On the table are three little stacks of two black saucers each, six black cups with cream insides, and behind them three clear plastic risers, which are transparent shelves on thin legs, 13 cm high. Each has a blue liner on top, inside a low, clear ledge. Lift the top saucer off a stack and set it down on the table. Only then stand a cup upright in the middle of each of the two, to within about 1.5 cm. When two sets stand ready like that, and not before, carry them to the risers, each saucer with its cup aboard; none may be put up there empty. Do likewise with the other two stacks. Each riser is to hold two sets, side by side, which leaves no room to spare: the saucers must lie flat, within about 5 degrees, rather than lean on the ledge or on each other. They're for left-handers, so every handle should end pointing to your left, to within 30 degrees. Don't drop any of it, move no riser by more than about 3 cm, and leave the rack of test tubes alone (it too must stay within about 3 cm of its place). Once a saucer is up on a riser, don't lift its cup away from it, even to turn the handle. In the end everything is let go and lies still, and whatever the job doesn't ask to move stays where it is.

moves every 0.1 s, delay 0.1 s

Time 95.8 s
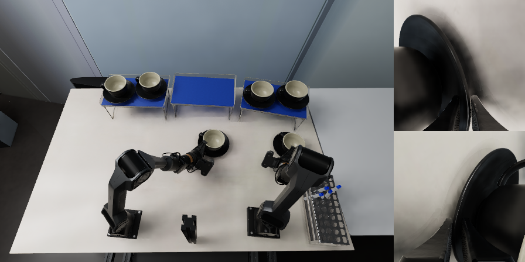C558 R608738361533569565531427561007 L512738368549568555454573450008

R501500499500501500494 L501501499500500500493
R501500499500501500495 L501501499500500500493
R501500499500501500495 L501501499500500500494
R501484500504501497495 L501485500503500497494
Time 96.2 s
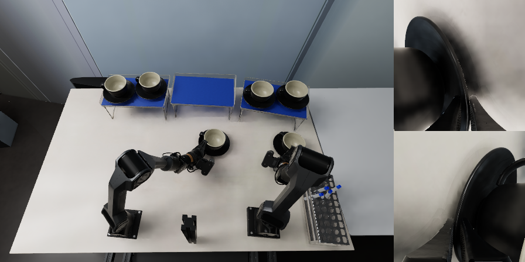C558 R608738361533569565531427561007 L512738368549568555454574450007

R502468502509500495495 L502468501507501493494
R502455501512500493495 L501454501509501491494
R502446503514500492495 L503440502512501488494
R504454508513500492495 L507446505512501488494
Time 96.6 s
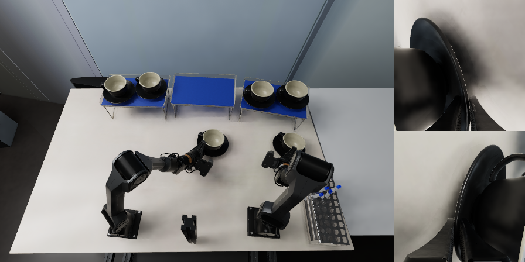C558 R607732358535567566531425559006 L510734366550567555455574451006

R507463512512500493495 L510454508511501489495
R507472513511500494495 L512458510511501489495
R507476512510500495495 L513459511511501489495
R506476512510500495495 L513459511511501489495
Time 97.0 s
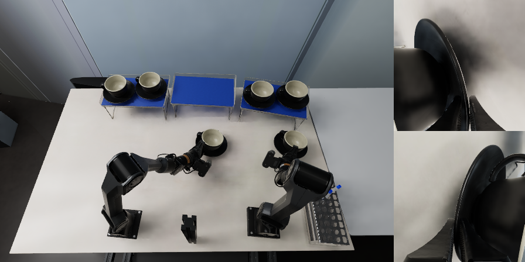C558 R607729358536564568529424557006 L509733365550567555455574451006

R507476512510500495495 L514458511511501489495
R507478511509500496495 L513463510510501490495
R505483509507500496495 L510472509508501492495
R504489506505500498495 L507483506505500495495
